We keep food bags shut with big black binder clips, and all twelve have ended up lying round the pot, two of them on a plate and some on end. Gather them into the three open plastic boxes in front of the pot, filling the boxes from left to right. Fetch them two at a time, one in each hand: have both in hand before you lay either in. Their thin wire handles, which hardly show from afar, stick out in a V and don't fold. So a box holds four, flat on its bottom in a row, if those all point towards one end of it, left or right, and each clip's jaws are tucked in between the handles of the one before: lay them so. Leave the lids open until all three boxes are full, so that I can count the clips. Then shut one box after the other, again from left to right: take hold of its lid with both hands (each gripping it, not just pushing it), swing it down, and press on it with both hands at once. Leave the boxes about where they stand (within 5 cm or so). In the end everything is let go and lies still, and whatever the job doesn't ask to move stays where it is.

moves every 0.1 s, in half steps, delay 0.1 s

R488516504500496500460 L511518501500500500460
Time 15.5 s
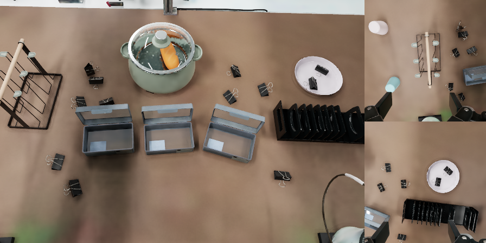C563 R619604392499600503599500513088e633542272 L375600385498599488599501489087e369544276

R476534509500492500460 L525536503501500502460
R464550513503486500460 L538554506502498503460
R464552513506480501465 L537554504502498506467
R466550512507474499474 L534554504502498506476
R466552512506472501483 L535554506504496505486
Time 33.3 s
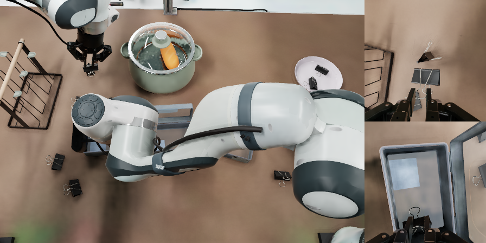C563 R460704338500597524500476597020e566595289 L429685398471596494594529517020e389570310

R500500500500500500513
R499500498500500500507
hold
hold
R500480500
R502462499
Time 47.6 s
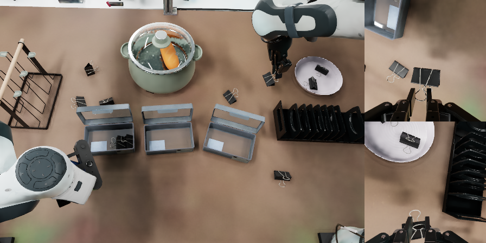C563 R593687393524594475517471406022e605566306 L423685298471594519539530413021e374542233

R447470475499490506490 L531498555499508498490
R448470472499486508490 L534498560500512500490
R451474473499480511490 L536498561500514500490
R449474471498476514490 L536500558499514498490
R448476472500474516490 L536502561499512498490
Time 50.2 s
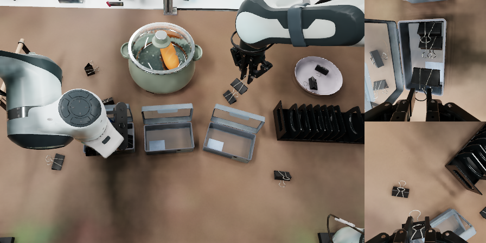C563 R560670376510598484568482429022e608554291 L442686333479594527507529404021e384544269

L507538512499502498490
L508540514
L507534509
L508532504
L508526501
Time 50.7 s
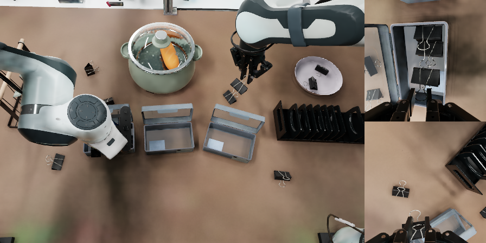C563 R560670376510598484568482429021e608554291 L443696335480594526506528404021e385548281

L510524503
R483492488501498502490 L511518504
R469484476500494503490 L512516503
R455476462501486504490 L512510503
R455476459501482507490 L515506503
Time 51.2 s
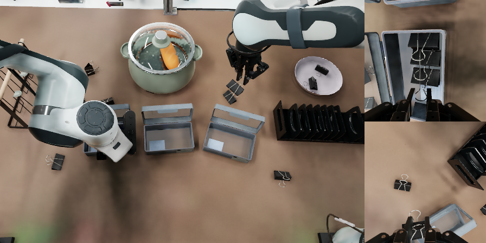C563 R555668373508598484572483432021e608553289 L446701335481595526506528404021e387551287

R455480459503476510490 L508504504500500500514
R455484462504470512490 L503504500498500501512
R453486460504470512490 L499502498498500501512
R449488458504470512490 L500500500500500500505
R451490460504470512490
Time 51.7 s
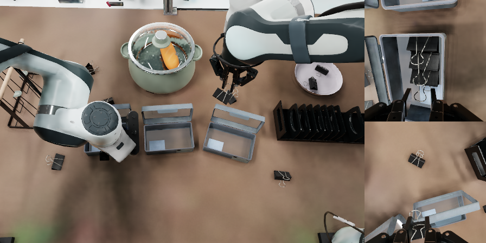C563 R541663362502599489588493453021e610549283 L447702336480595526506528404033e387552288

R451492460504470512490
R450496463506470511490 L500480500
R449498464507470512490 L500460500
R453500466506474511490 L500438490
R459500471506476508490 L498432481
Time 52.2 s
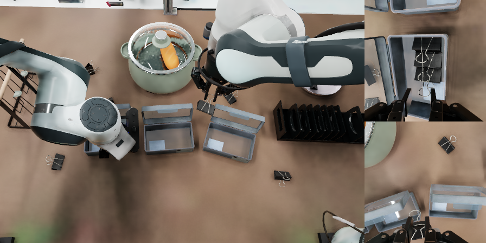C563 R527661352494600493598505480021e610548279 L448696336481594527506528404032e386549283

R467500478505480506490 L497440480
R467504478505482506490 L491440495498498501509
R466506476505480506490 L485440504497498500509
R464504477505480506490 L486438508497498500507
R455508475508476507490 L482446519498498497500
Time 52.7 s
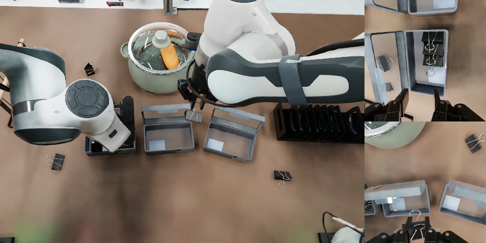C563 R517662346489599497599511501021e609548277 L446679335480594526507528404042e384543265

R446510474509470508490 L480452533496496495500
R441514470509470508490 L475466553495494494500
R443514473511470507490 L479476555493494495500
R441514480512470509490 L482488558493494495500
R438516480512470509490 L483492562493494495500
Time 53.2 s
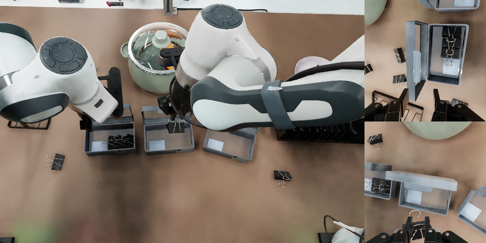C563 R503664339481598501594517530021e605549277 L441669346483596522513525404041e381542260

R439518484512470506490 L483500562493494495500
R440518486512470506490 L484504561495494494500
R436516487513470507490 L484508561495494494500
R437518488513470507490 L483510562496494495500
R437520491514472504490 L484514564495494497500
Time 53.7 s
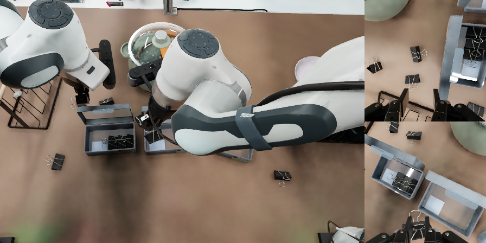C563 R484669333473596506578518560021e597554280 L435670364488598517521519404041e380544273

R437520494514472504490 L483514562495494497500
R436520497517470505490 L481514563496494495500
R436520497517470505490 L480516562496494495500
R435520498517472505490 L481518560493494495500
R436520500517472505490 L483520562493496495500
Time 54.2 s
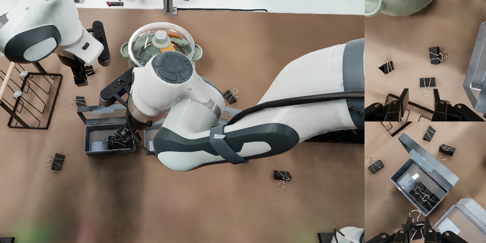C563 R469674332466594511559512580021e589561284 L431673378491599512527515405041e377549285

R436520502517472505490 L483518562495494497500
R434520501517472502490 L483518559496494495500
R433520502517472502490 L481518560495494497500
R436520502518472504490 L479520560493494495500
R462512504512484503490 L490512536496496498500
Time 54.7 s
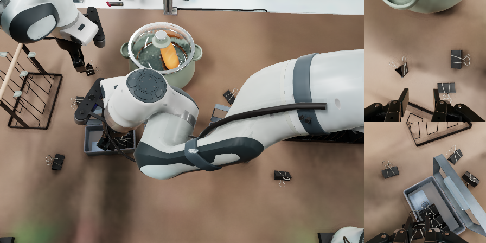C563 R452679331459590515535500594021e579571287 L425678394494600508533509406041e375556298

R471512505511486501490 L492508529498496497500
R468506505516480500490 L492506529496496498500
R468510502511484501490 L488508530496496498500
R477512503514484502490 L493512523495496497500
R480506503518478501490 L498506517496496495500
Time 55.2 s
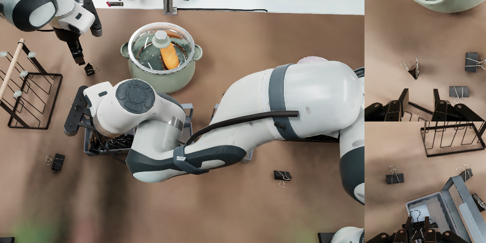C563 R444682332455588518519490598021e574578288 L423681403497600504537505407041e374562306

R477506500517480502490 L493504521496496495500
R478510502511486501490 L492508519496496498500
R484506505510488500490 L496506514496496498500
R491502502507494499490 L499502508
R490502500503498500490 L496502508
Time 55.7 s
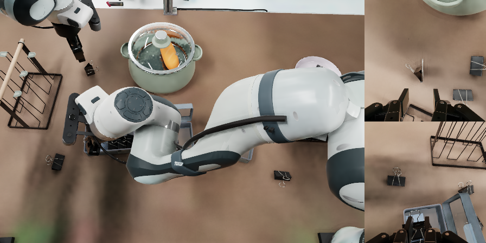C563 R439683333451585521505479598021e572582288 L422682407499600501541502409041e373565309

R488504501503496500490 L496504511
R484506502504496499490 L496506514499498498500
R487506500 L497506512
R493504498 L499504506
hold
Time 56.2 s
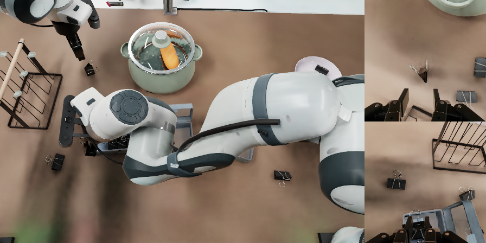C563 R436684332451584521503477597021e571584288 L421683409500600501542501409041e372567311

hold
hold
hold
R498510507500498500490 L507520505
R496520514 L513540507
R494526518497498502490 L517558509
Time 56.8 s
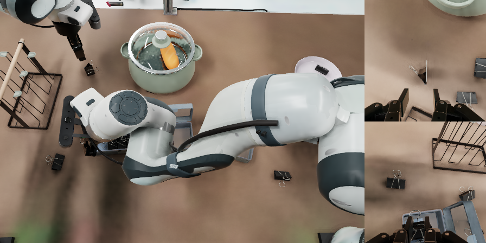C563 R437685333451584522502477597021e570585289 L421686409500600500542500409041e373568312

R491522515 L513560510500500500500
R496520511 L506548508
R499522508 L503540508
R505526503 L502532503500500500460
R510526503499500498490 L501526502500500500460
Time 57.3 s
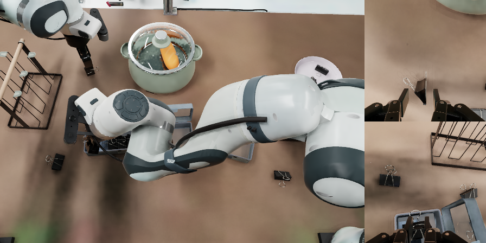C563 R436692337450584520502478598021e569591292 L424699410500600499541499409040e374575318

R511524501499500496490 L500514503503500500461
R510524500501500492490 L500504503503500500471
R503526500502500483490 L500498500500500500479
R494526499503500475490 L498500501500500500480
R489522499503500472490 L500498500501500502480
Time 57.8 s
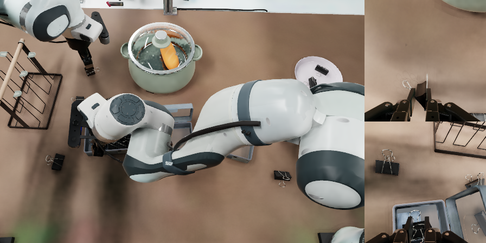C563 R439700337461590521499477597021e566595291 L424702411500600500541500409020e375576318

R491522502505500473490
R498522504504500479490 L503498495516500508490
R501518504502500483490 L503498490531500514490
R505512503500500490514 L507498479538500516490
R504510502499500496513 L506498482535500516490
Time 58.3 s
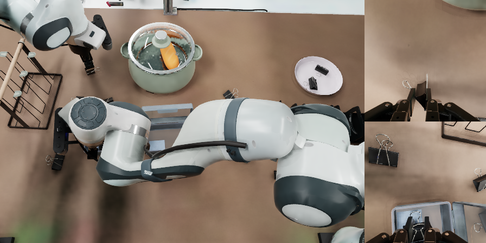C563 R438703337477594523496475597020e562605287 L425701410494599514540516410020e379573315

R503508500499498498513 L503500490535500516490
R500502500500498500507 L504502489536498517490
L506502485536498517490
L506500488536500517490
R500480497 L502500493522500508522
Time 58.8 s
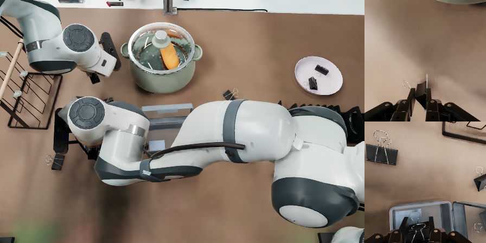C563 R438705337478595523495475597034e562605287 L427701406478585547535552422020e391566306

R500460497 L500498497506500501522
R504440489 L496482501498500497522
R509436483 L502472493499502498514
R508448484 L508474484498502501505
R528456493499500498509 L507458479483500495500
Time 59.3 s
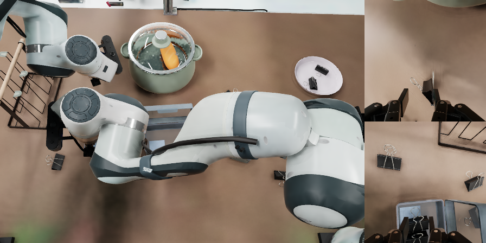C563 R438692335477595523495475597034e564597286 L427698404478584549534554423042e393564303

R543460499499500498509 L508438478470498488500
R557458508498498501507 L504432482465500484500
R559462510498496501500 L505454478465502484500
R561476513500494500500 L510490484479500489500
R558476515500494500500 L504498499493500498500
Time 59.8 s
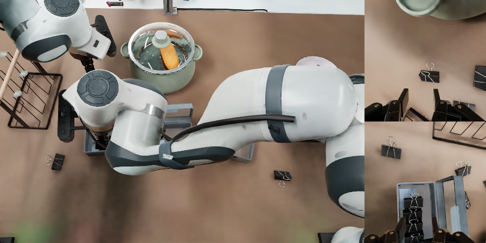C563 R450681337478595523493475597043e572580287 L429685400488595528539530413042e384558299

R558474515500492500500 L503504498
R559474517500492500500 L503502498
R559478520500494500500
R559480520500494500500
R559482523500492500500
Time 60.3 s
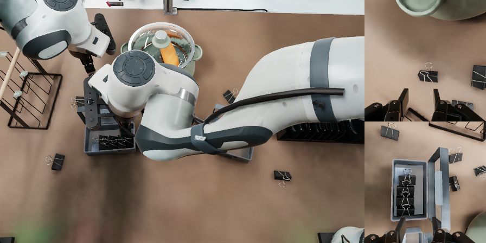C563 R466675343477595522487475596043e583568288 L429685400488596526539529413042e384558299

R561482526500492500500
R557484524498494501500
R557484524498492501500
R558486525500492500500
R557488527500494500500
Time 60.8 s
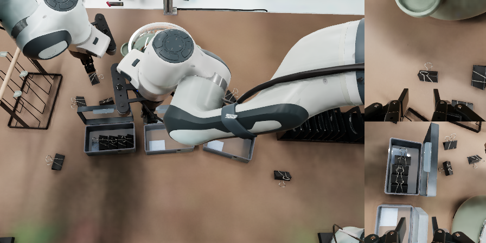C563 R483670351476595520481475595043e595559288 L429685400488596526539529413042e384558299

R555492525501492502500
R558496525501492502500
R559496527500494500500
R557496527500494500500
R555498528500492500500
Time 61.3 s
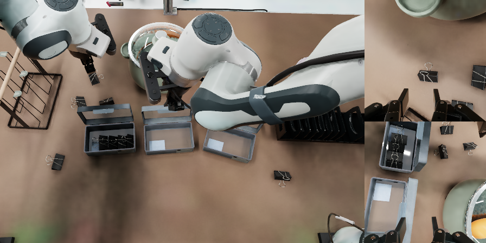C563 R497668358475595520476474593043e603555288 L429685400488596526539529413042e384558299

R558502528500492500500
R558504525500492503500
R557504524501492502500
R557506524500494500500
R555508525500494500500
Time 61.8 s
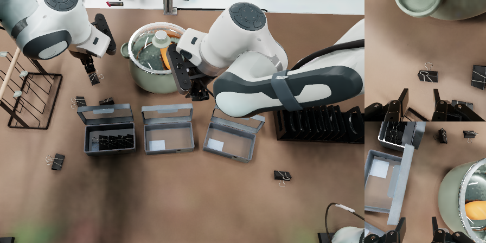C563 R513669366473595519470473592043e610552288 L429685400488596526539529413042e384558299

R555510525501492502500
R560514524501494502500
R557514521500494500500
R556514522500492500500
R554514523501492502500
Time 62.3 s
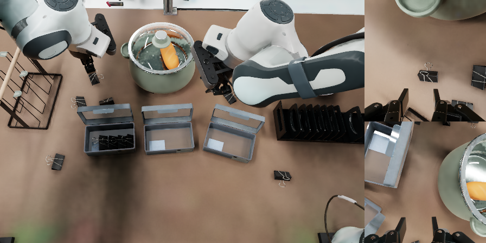C563 R529673373473595517464473590043e615551289 L429685400488596526539529413042e384558299

R556518522501492502500
R556520519500492500500
R555518521500494500500
R554520523501494502500
R555522521501492502500
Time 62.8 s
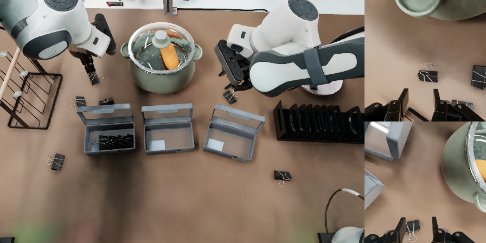C563 R545678380472595516459473587043e620551292 L429685400488596526539529413042e384558299

R555522521501494502500
R546518520501494502500
R535516516501494502500
R530514512
R526512510500496500500
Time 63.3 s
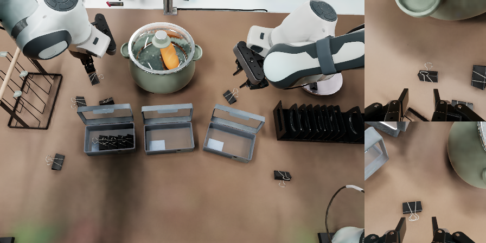C563 R559683385470594516455472585043e625552295 L429685400488596526539529413042e384558299

R512506506
R508506504
R509504505501496502500
R512506506
R507504505
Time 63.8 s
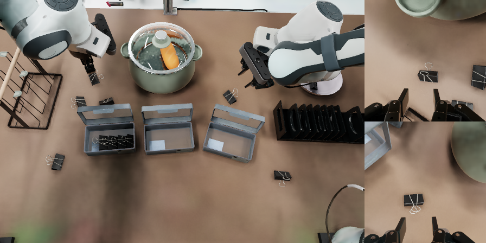C563 R563685387470594515453472583043e627552296 L429685400488596526539529413042e384558299

R501504502
R505504503
R512506506500496500500
R512506506
hold
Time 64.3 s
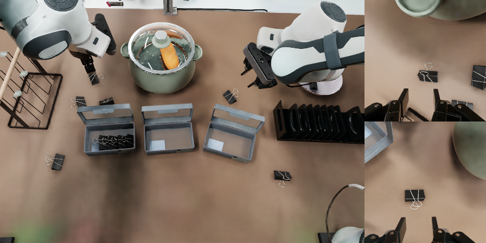C563 R565686387470594515452471583043e628553297 L429685400488596526539529413042e384558299

hold
R494498499
hold
hold
hold
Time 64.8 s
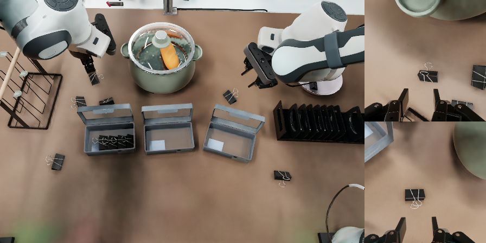C563 R565686388470594515451471582043e628554299 L429685400488596526539529413042e384559300

hold
R490514500 L505514509
R480526498 L509526518
R474544500 L514544524
R477550500 L513552526502498499500
R485548504 L508548519
R490540503502498499500 L504542515
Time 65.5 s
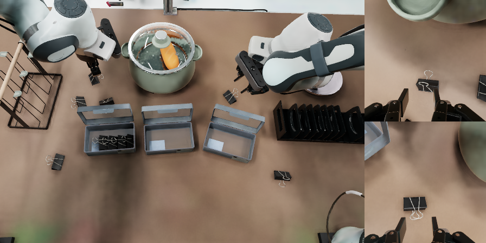C563 R560695387469594514451472582043e626558304 L431694403488596526540529413042e386564305

R495532504 L500534510
R495530504 L502530509
R497526505502500499460 L501526507500500500460
R497520502502500499460 L501522507500500500460
R498510501500502500460 L501512504500500500461
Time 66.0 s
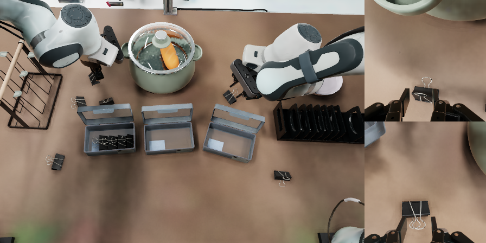C563 R559704387469594514450472582036e625563309 L431702405488596526540529413034e388569310

R500502503500502500470 L501504504502500499470
R500500503500500500478 L501500502502500499479
R502500499500500500479 L501500502500500500479
R502502499500500500480 L500500500501500502479
R502502499502500499480
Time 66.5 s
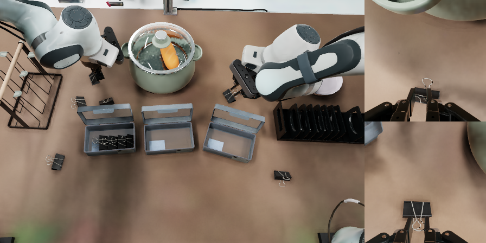C563 R559704387469594514451472582021e624563309 L431703405488596526540529413021e388569310

R502486499 L500486500
R502470499 L500470500
R502442499 L499444498
R500426497 L499430496
R500428497 L499432496
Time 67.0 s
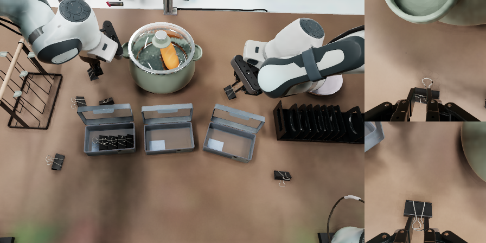C563 R558696388470594515450471582020e625560306 L431695406487595527541530414021e387566307

R500440497 L499444496
R500470497 L500476497
R502492499 L499496498
L502506499
hold
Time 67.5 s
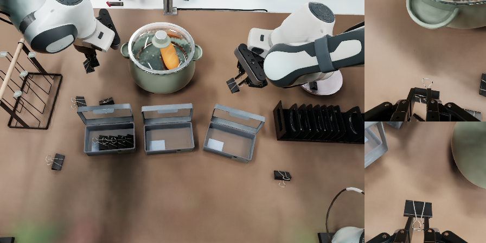C563 R559687387470594514450472582020e626555299 L431686406487595527541530414021e385561303

R498496501
R500496500
hold
hold
hold
